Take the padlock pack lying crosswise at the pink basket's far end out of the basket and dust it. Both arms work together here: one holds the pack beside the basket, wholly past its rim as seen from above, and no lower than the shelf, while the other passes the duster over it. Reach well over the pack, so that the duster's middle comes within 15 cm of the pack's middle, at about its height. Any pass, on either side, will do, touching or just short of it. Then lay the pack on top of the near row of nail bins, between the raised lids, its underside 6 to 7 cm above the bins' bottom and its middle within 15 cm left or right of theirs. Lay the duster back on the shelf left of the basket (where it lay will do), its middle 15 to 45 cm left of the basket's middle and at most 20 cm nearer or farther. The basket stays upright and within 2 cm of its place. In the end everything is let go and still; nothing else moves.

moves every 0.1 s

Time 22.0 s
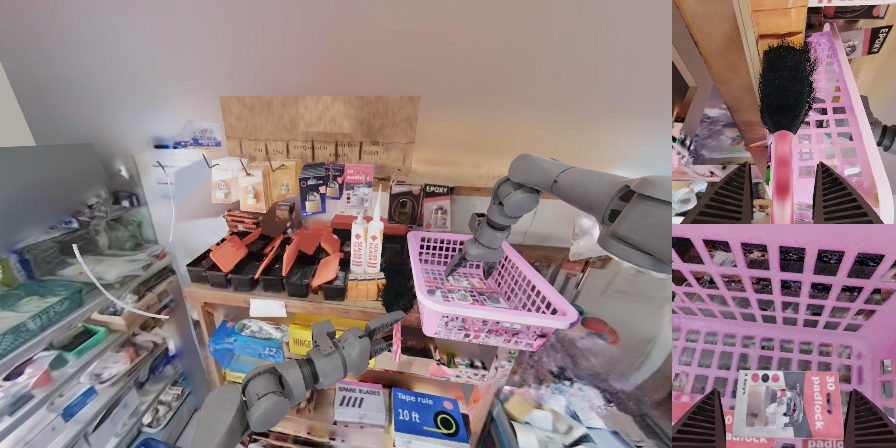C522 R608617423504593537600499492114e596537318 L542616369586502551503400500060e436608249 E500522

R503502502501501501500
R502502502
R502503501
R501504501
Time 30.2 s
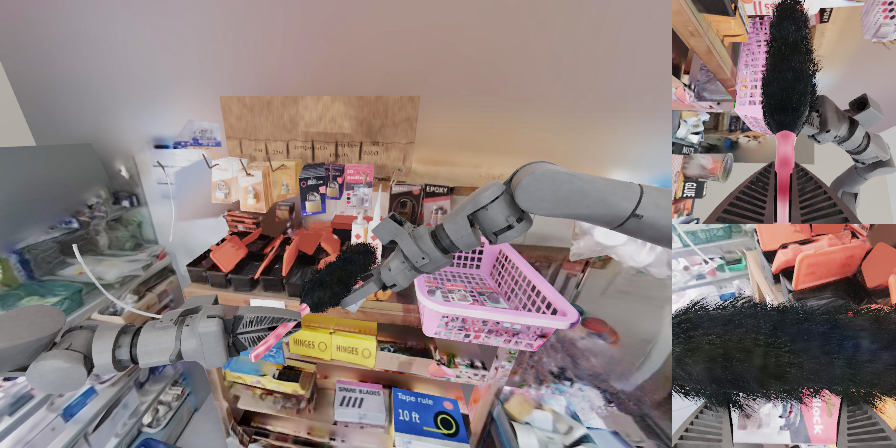C522 R509593371440572536551499586101e622542294 L483585340597503523502400501012e378536259 E500522

L504490514504500501490
L501490509503499500490e499504499
L500497504e499506497
hold
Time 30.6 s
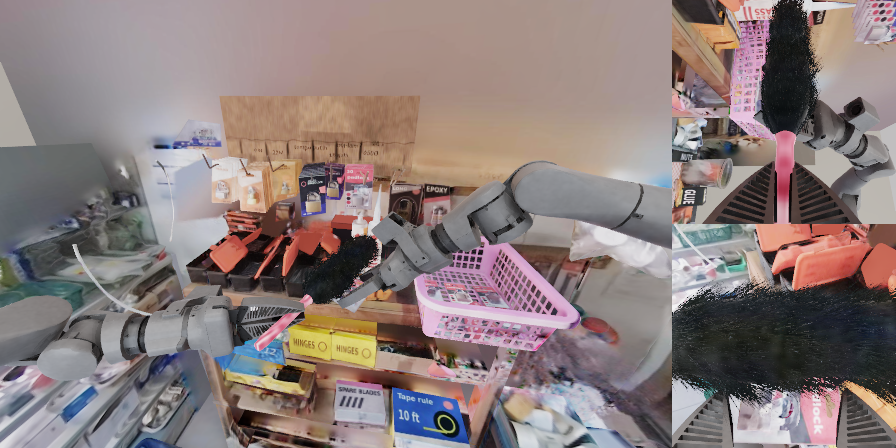C522 R509593371440572536551499586101e622542294 L484583343597502523503400498012e378537260 E500522

hold
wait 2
L493500490
L487500479
L481514463496500501490e496529455
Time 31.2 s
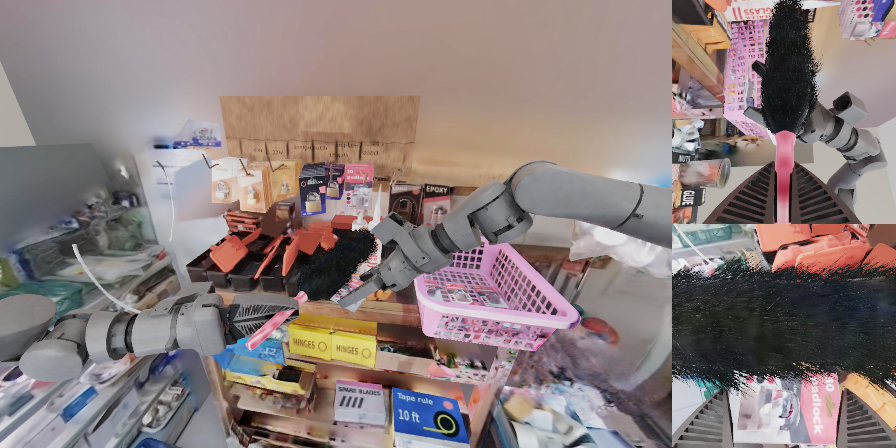C522 R509593371440572536551499586101e622542294 L481580338597502523503400496012e377537254 E500522

L476515456495500500490e497535446
L472502461498499498490
L471496466
L475493476e501496473
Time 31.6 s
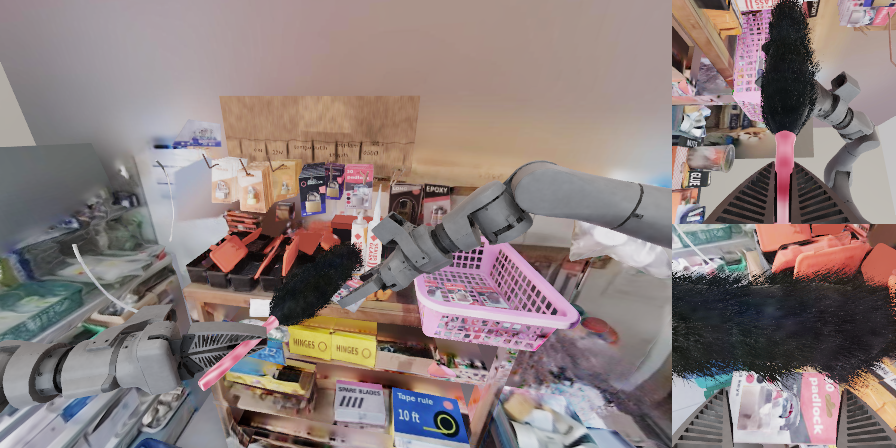C522 R509593371440572536551499586101e622542294 L470580324597502523503400497012e377546235 E500522

L478493486498498499490e500488482
R500497499 L498518492498494500490
R501493499 L518541494499491500490
R502488499 L530544495500491500490e507516477
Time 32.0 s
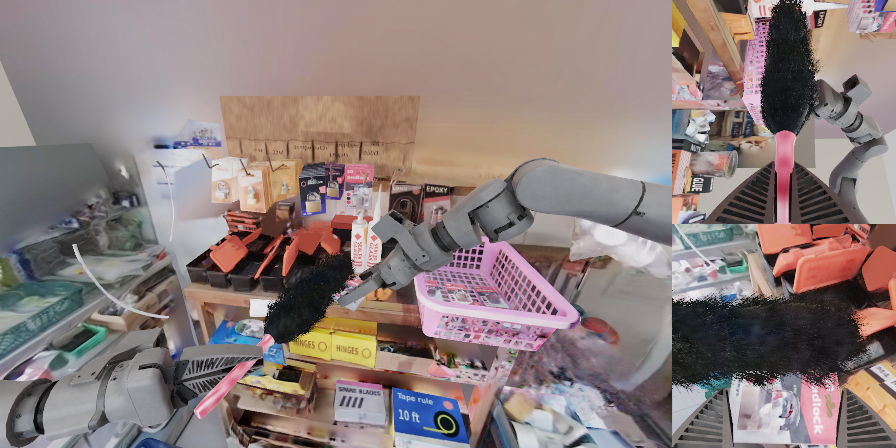C522 R509591371440571536551500586101e622541294 L471589321595502531502400499012e378549227 E500522

R503486500 L532538497500491500490e508516479
R503485501 L538531495500491500490
R502485501 L543523494501492500490
R493488502500499501490 L547513493501493500490
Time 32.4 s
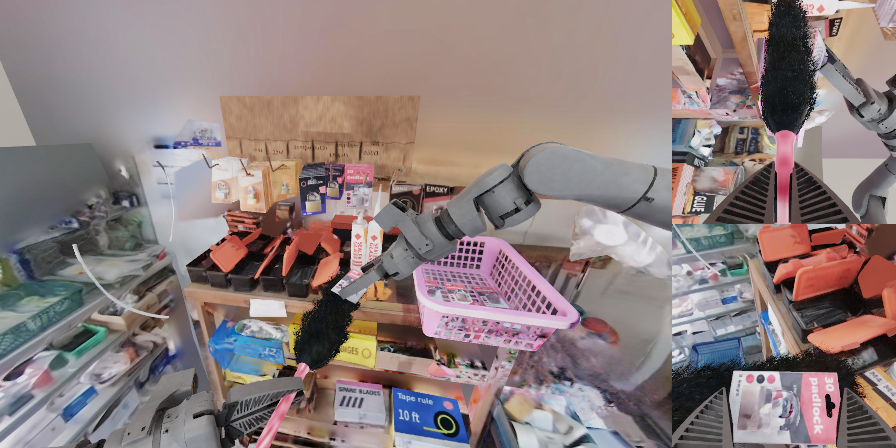C522 R509586371440571536551500586101e622539295 L486601319591503541503400500012e382555219 E500522

R484491504501498502490 L550508493501493500490
R469495506502495505490 L552506493501493500490
R457498509503494507490 L551504496501493499490e527532477
R452509507503493507490e480526517 L549504505501495499490e529539488
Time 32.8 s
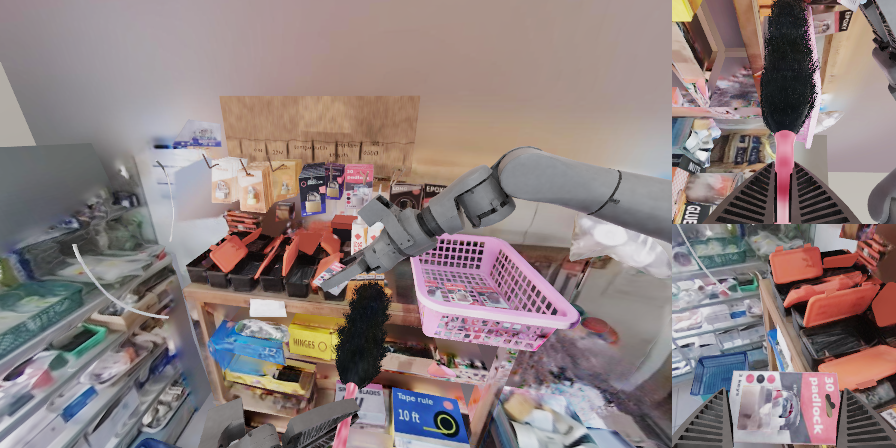C522 R496583375433566534545499589101e617542300 L511607314587503548503400502012e391568211 E500522

R450515505503491508490e478531515 L547504515502496499490
R450525500501490509490 L539504523503497500490
R452529499501490509490 L532504526502498500490
R458527498501491508490 L522505522
